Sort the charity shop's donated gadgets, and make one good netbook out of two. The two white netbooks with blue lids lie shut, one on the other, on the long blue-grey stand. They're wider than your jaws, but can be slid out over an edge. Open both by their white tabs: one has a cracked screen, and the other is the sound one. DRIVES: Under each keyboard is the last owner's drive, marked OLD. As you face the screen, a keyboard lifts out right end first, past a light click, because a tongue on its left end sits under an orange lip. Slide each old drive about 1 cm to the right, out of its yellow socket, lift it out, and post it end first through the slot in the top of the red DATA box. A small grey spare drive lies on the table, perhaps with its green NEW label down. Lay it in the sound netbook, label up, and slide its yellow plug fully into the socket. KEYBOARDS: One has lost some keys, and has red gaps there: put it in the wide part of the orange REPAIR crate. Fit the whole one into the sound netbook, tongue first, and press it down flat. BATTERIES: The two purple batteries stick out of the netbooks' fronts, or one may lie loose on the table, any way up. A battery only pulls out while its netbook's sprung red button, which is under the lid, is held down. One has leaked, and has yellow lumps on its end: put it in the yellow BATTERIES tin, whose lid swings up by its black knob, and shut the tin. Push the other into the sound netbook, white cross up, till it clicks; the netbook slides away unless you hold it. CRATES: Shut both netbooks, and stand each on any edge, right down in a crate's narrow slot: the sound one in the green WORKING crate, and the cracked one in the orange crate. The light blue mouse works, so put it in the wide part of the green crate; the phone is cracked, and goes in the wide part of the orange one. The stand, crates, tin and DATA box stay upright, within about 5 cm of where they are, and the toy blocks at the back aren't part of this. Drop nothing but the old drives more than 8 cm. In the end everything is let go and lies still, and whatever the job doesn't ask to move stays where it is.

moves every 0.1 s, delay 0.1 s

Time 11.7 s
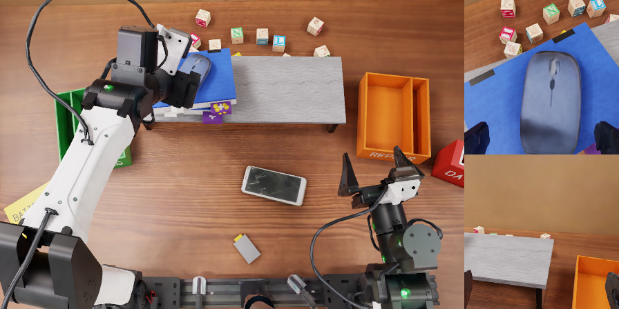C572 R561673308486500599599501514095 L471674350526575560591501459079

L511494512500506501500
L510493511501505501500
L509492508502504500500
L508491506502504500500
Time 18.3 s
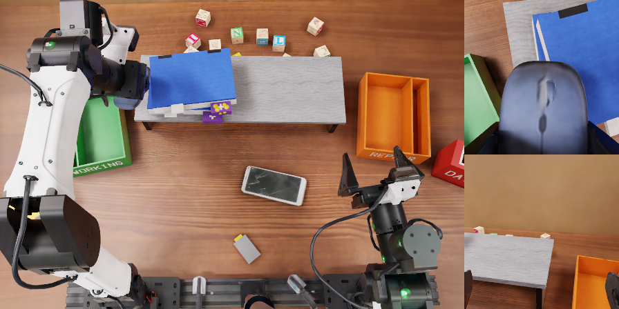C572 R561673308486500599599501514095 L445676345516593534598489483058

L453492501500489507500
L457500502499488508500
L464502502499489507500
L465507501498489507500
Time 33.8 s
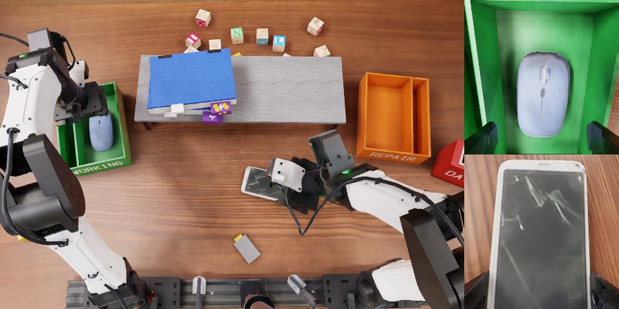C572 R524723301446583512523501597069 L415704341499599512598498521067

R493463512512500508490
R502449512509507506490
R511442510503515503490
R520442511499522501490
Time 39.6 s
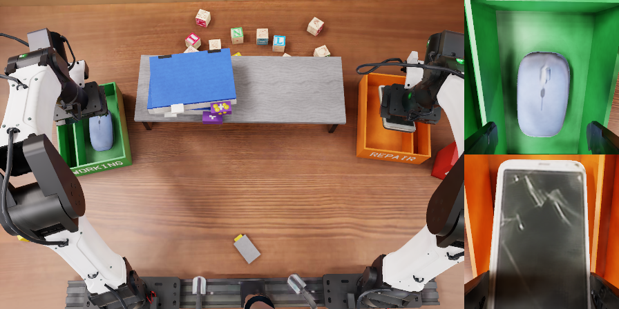C572 R589703339500598519599503484069 L415704341499599512598498521067

R494516494501497503490
R494513493499497503490
R494512493499497503490
R494513494499497502490
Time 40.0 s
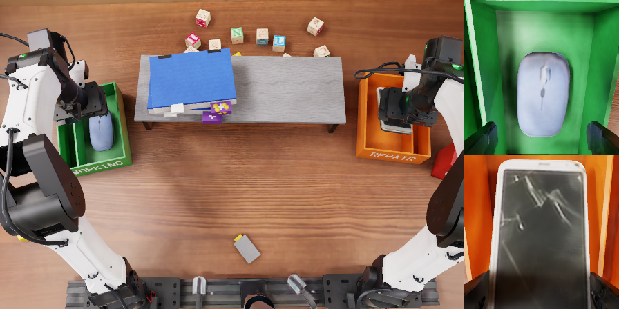C572 R589705340500598521599504484069 L415704341499599512598498521067

R494516493499497502490
R494518492498497502490
R494519492498497502490
R494518493498497503490
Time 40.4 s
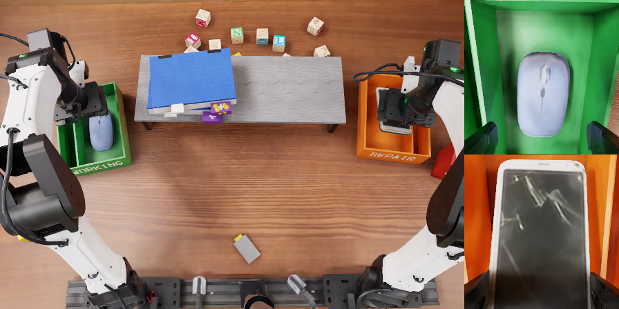C572 R589707340500597522599504484069 L415704341499599512598498521067

R494516492497497503490
R494515492497497503490
R494514492497497503490
R494514492497497503490
R494514492497497503490
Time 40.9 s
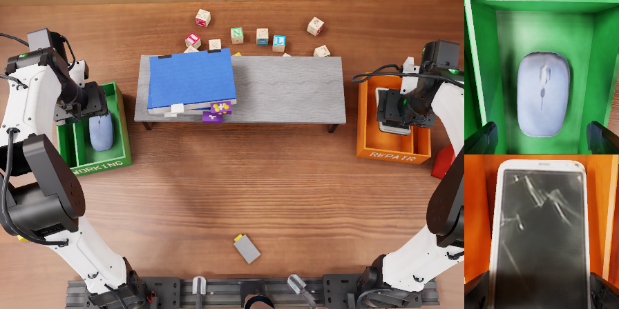C572 R589708340500597522599504484069 L415704341499599512598498521067

R495512493498497502490
R497507496
R499502498
hold
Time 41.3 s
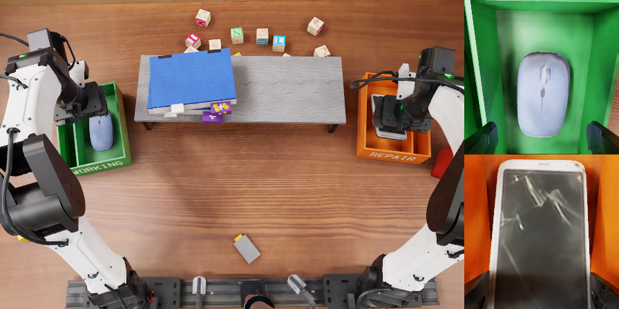C572 R587711338497598520599506487069 L415704341499599512598498521067

hold
hold
hold
R500499500500501500514
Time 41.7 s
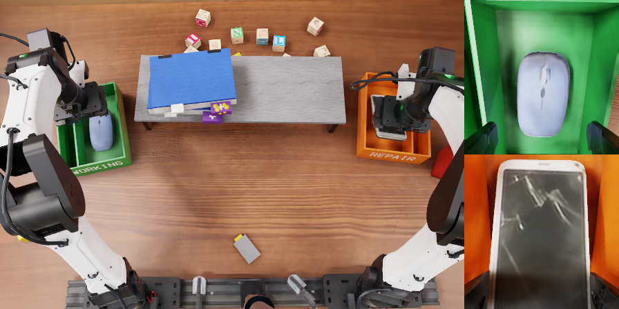C572 R587711338497598520599506487069 L415704341499599512598498521067

R500499501500501500509
R500499501500501500507
hold
hold
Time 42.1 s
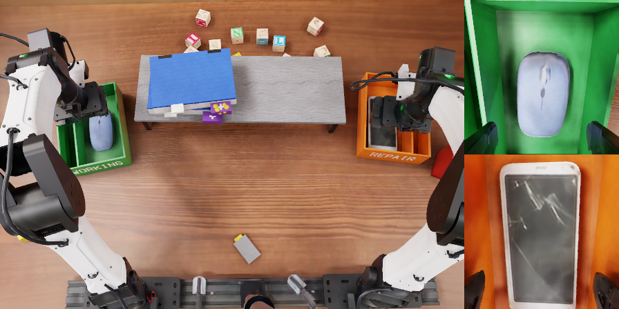C572 R587711338497598520599506487077 L415704341499599512598498521067

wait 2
R500491501 L507491499506495496500
R500484501 L513483497511490493500
R500476502 L519472495516486489500
R501470506 L521460498520483488500
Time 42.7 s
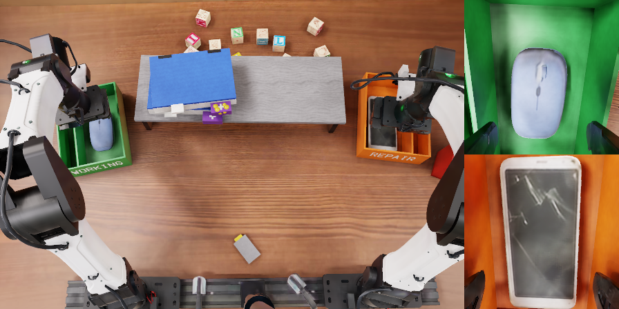C572 R587711337496598518599506487077 L417705340501599516597495525067

R502473507504500499500 L522458499521481486500
R502479507505500499500 L524462497520481485500
R501484505504500499500 L524466495518481484500
R501487504503500499500 L525467494518481484500
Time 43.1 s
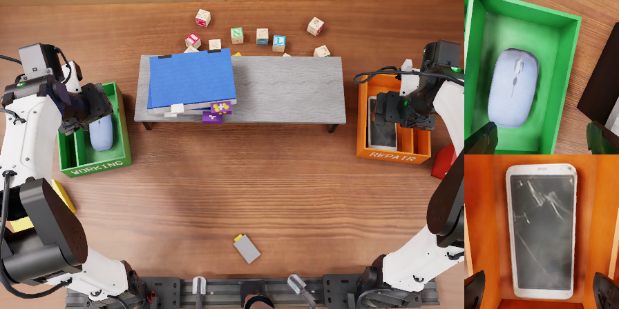C572 R587707337496598518599506487077 L422694339506593537590479538067

R501487504 L525469495518482484500
R501487504503500499500 L526471495518482483500
R501488504 L529473494517483483495
R501492503 L532475493517484483495
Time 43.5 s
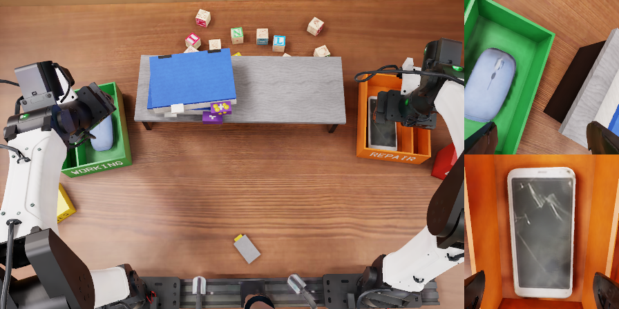C572 R587705338497598520599506487077 L427686338507582557578460548066

R500496501 L534479491517483483490
L535483489517483483490
L534490487515482483490
L530494488515480483490
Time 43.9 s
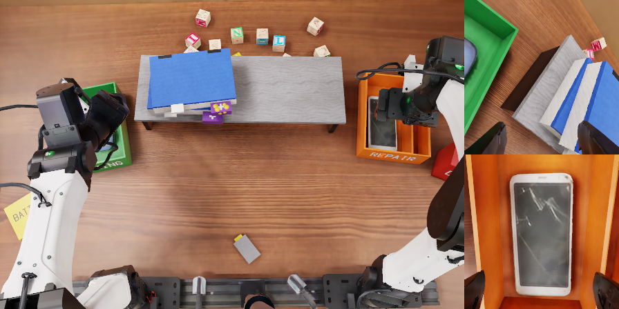C572 R588703338497598521599506487077 L438681336509567574564439547053

L528496488515479484490
L525498487514478484490
L523498487514478484490
L520499488515477484490
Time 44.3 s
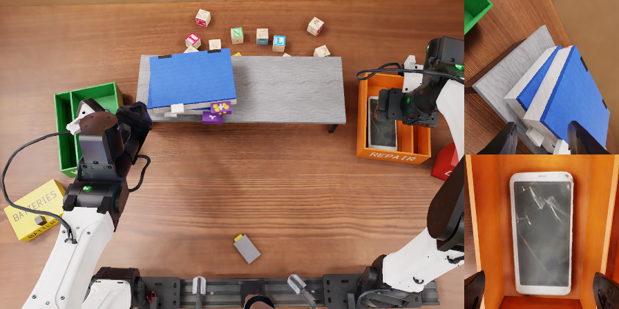C572 R588703338497598520599506487077 L450680333506551586547423543037

L517500488516476485490
L514502488515475485490
L511505488515474486492
L509509488515474486500
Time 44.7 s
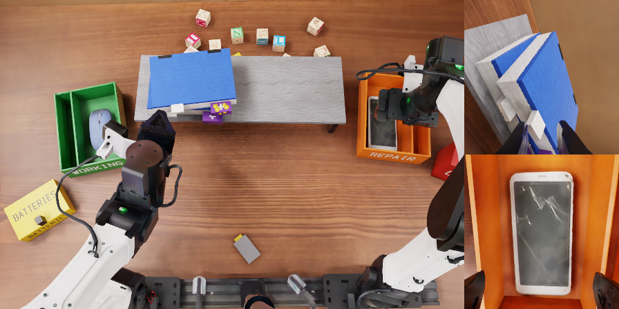C572 R588703338497598520599506487077 L461679330499533594528410532022

L507512487514474487500
L505512486513475488500
L499508489509480492500
L497507491509481492500
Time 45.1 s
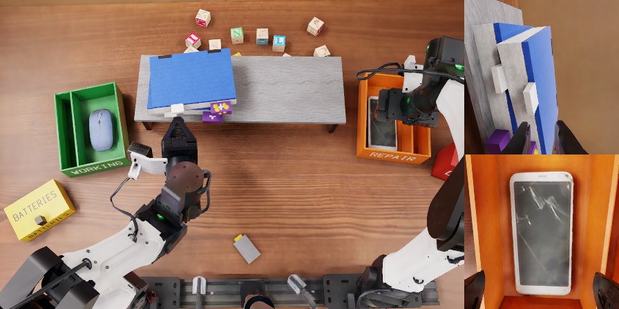C572 R588703338497598520599506487077 L469682328485519597510403521020

L499504493511482492500
L502506494508486494500
L498504499504490497500
L497497504504494497500
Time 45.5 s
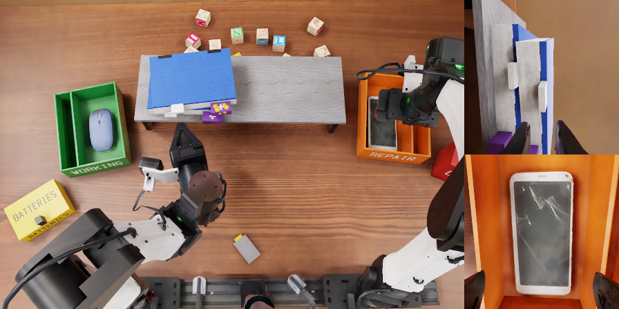C572 R588703338497598520599506487077 L469685326472512595502401513020

L499495508503497497500
L501495510502498498500
L501495512502498498500
L502496512
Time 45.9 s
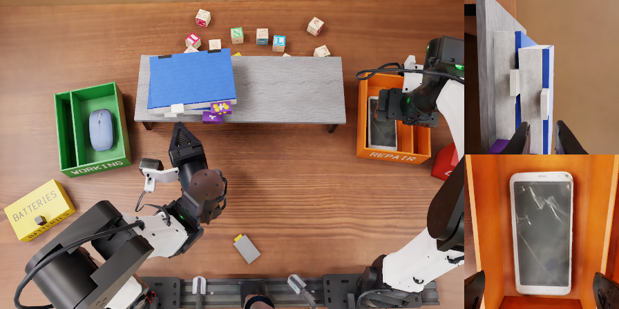C572 R588703338497598520599506487077 L468686327469511594500401512020

L503496509
L504495507
L504494506
L504494505
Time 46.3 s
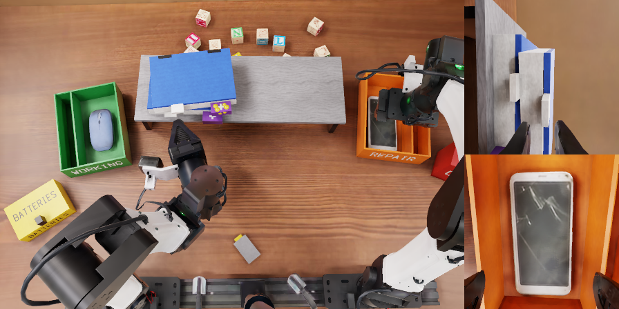C572 R588703338497598520599506487077 L468686328467511594500401511020

L505495505
L505495505
L504496504
L502498502
hold
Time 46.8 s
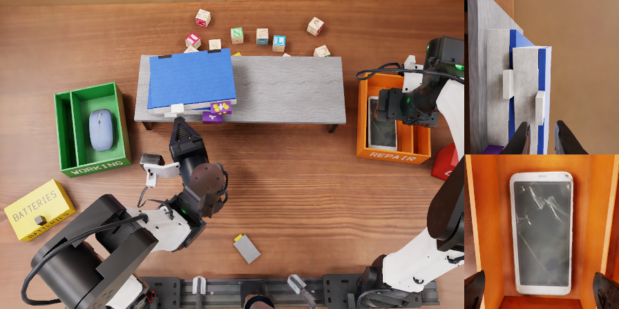C572 R588703338497598520599506487077 L469685329467510594499401510020

hold
hold
L500501503
L500502506501499500500
L500503507501498499500
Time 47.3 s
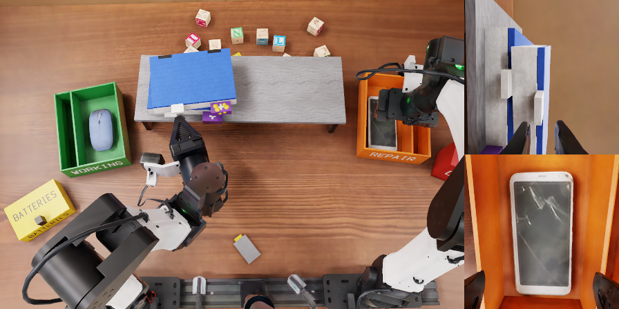C572 R588703338497598520599506487077 L469685330467509594498400509020

L500504506
L499502503
hold
hold
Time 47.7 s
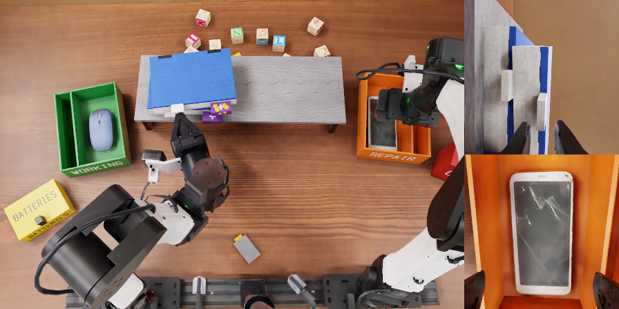C572 R588703338497598520599506487077 L469686332466509594498400509020

hold
L499501503
L498501506501500500500
L498501508
L498502508
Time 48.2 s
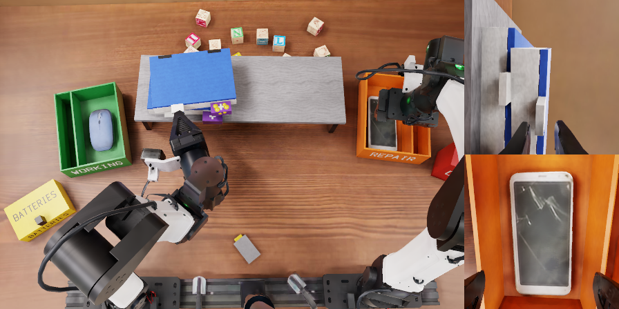C572 R588703338497598520599506487077 L468686333466508594497400508020

L498502508
L499501508
L500501505
L501500502
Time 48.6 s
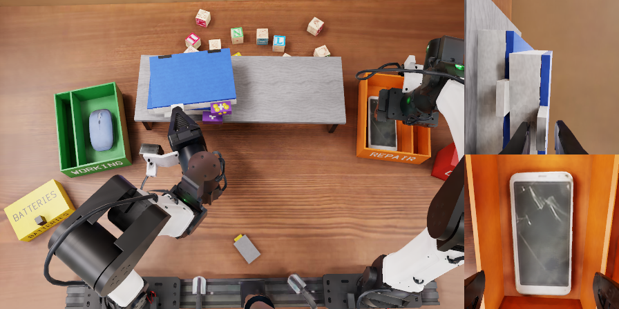C572 R588703338497598520599506487077 L467686336465508593497400508020

hold
hold
hold
L500500500500500501495
L500500500501500501495
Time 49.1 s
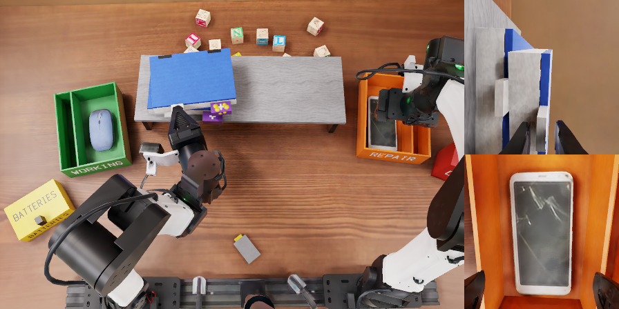C572 R588703338497598520599506487077 L467686336466508594497400508019

L500501500500500500494
L500503500499500501494
L500501500499500500495
L500500500500500500495
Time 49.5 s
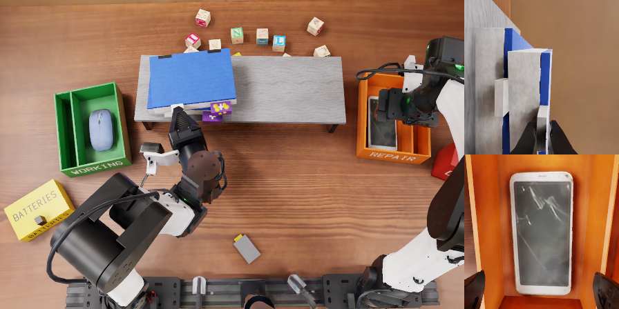C572 R588703338497598520599506487077 L467686336466508594498400508010

L500499500501500500495
L500499500501500499495
L500500500500500499495
L500500500500500499495
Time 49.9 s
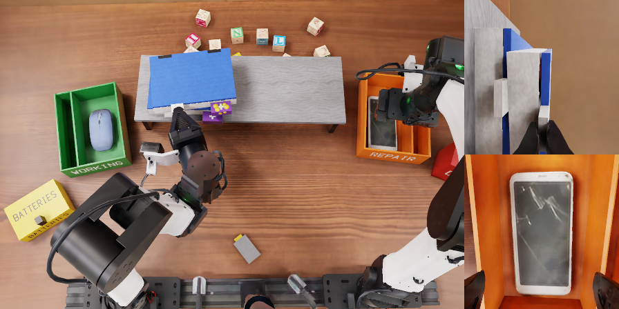C572 R588703338497598520599506487077 L467686336466508594499400508007

L501500494501500499507
L501501488
L501501483
L501503481
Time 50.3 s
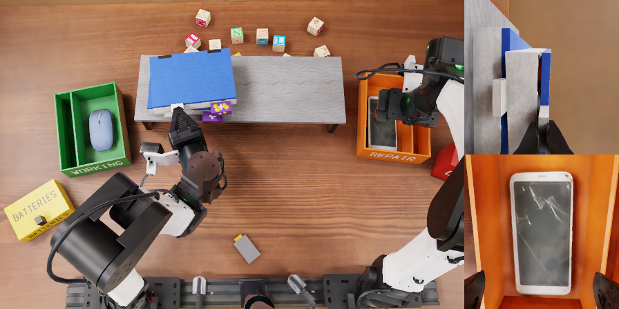C572 R588703338497598520599506487077 L467686336466507594498400507007

L501503481
L500502484
L499502485
L499502484
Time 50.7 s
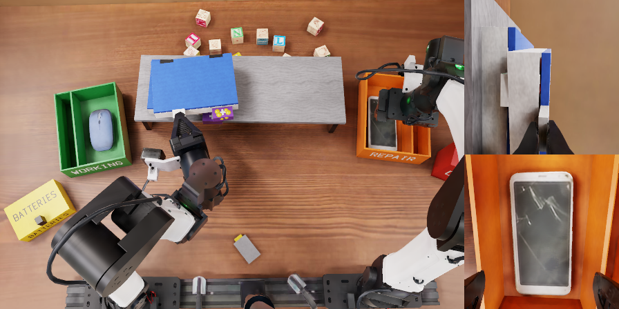C572 R588703338497598520599506487077 L468686333467507594499400507007

L499501482
L499502482
L498502485
L497502488
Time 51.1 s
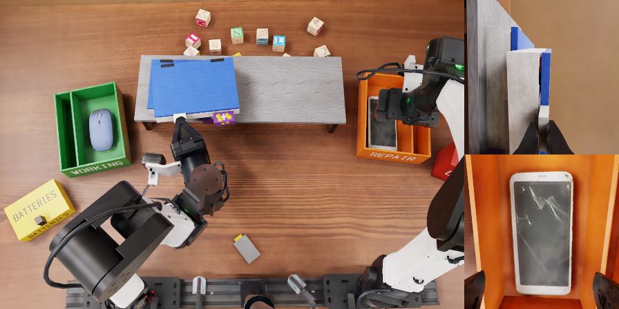C572 R588703338497598520599506487077 L469686331467507594499400507007

L497502490
L497502491
L497502491
L497502491
L497501493
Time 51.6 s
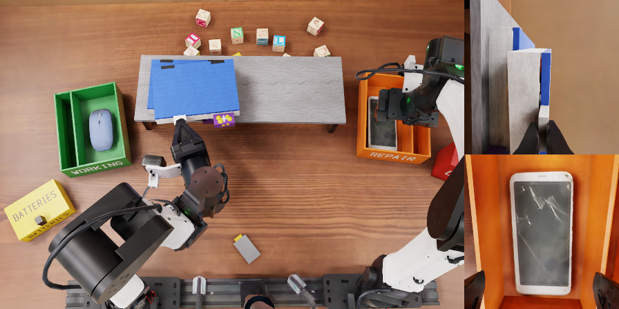C572 R588703338497598520599506487077 L469686329467507594499400507008

L497501495
L497500497
L497500499
L498500499
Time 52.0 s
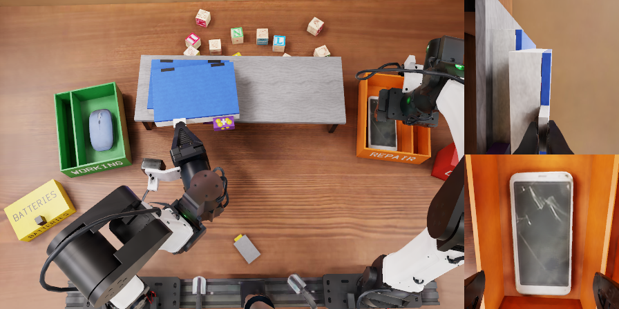C572 R588703338497598520599506487077 L469686328467507594498400507008

L498500500
L498500500
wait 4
L499500500500499500516
L499500500499499500516
L501499501500501500509
